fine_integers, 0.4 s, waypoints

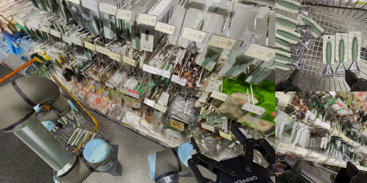R -41 -135 1504, 93 18 -33, -26 94 -23, 88. L 236 663 720, 1 0 -100, -34 -94 0, 88. Camera -153 29 1822, 56 1 -83, 4 -100 1
-4128,-13547,150444,-4123,18588,-428,8760,23557,66293,72037,-30929,5394,-142,8760

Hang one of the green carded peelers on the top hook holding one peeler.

-4118,-13544,150453,-4119,18594,-425,8760,22295,64491,54756,-30959,5401,-120,8760
